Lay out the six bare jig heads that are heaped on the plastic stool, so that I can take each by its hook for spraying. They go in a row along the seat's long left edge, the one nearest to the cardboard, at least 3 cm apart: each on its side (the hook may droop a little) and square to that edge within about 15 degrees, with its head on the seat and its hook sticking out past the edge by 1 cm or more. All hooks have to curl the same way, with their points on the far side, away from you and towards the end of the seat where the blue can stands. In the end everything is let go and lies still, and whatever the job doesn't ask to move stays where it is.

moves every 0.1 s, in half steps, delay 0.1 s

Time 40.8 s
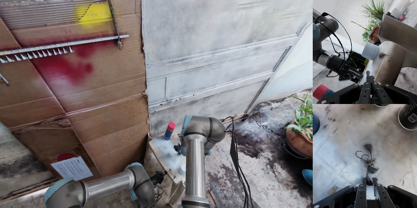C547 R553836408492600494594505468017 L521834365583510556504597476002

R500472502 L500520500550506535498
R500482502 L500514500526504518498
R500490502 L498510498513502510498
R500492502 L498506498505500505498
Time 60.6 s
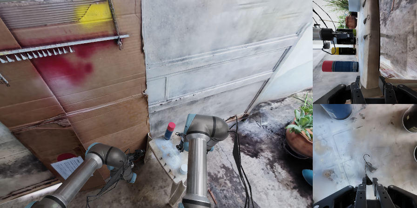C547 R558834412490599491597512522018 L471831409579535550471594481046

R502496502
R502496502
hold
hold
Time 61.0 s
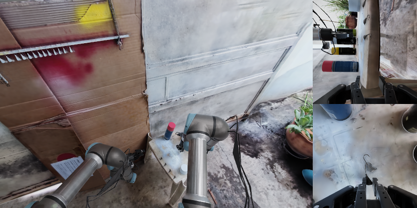C547 R558833413491599491597511522018 L471831409579535550471594481046

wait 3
R492502499502492500490
R482500500502484500490
R446498499506450503490
R410496496507418505490
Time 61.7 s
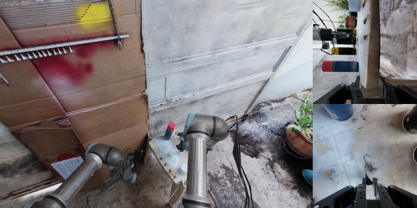C547 R555833413491599491595511530018 L471831409579535550471594481046

R372494495509384505490
R343492495511358508490
R325494494513342508490
R315496493513332510490
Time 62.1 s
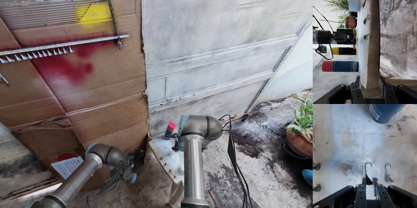C547 R541833412493599491571512569018 L471831409579535550471594481046

R311500492511328510490
R310504490509324509490
R324508488507340507490
R340510488505354507490
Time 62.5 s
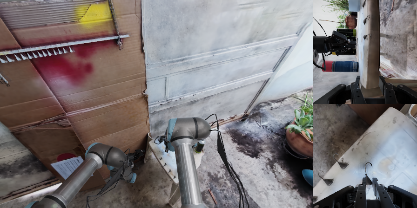C547 R519832412495600491507509599018 L471831409579535550471594481046

R382512490503392505490
R420512491501426504490
R454520494502456502490
R476528495500478502490
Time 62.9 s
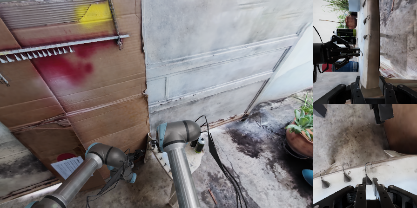C547 R505833411497600491465507593018 L471831409579535550471594481046

R488532496500488500490
R494532497
R496526497
R499520496
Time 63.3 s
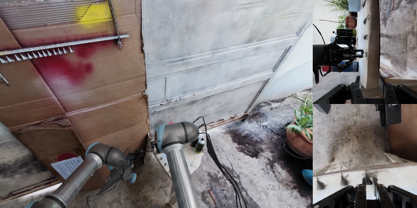C547 R504836411497600491460507592018 L471831409579535550471594481046

R501514496
R501508496
R501506496500500500514
R500504498500500500508
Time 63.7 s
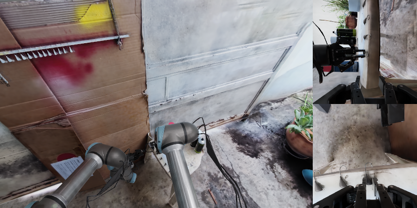C547 R504837411497600491460507591017 L471831409579535550471594481046

R500502498500500500508
R500502498500500500508
R500502498500500500507
R500500500
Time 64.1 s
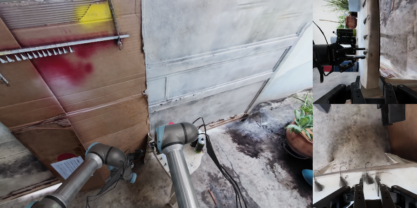C547 R504837411497600491460507591025 L471831409579535550471594481046

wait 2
R500492500 L507502495500500498500
R500486500 L514504488503500496500
R506472503500504500500 L539512469505500493500
R509458507500506500500 L564520448508500489500
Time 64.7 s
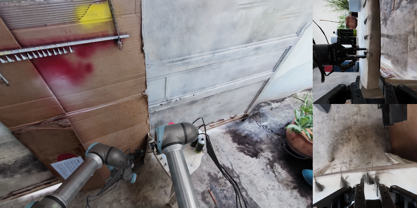C547 R504837410497600491460507591025 L473831407580533551472594482046

R547460512498528500500 L575524440508500487500
R583466515498550500500 L579524436508500487500
R633476518496580499500 L559518450505500491500
R671484521494602499500 L541514465503500492500
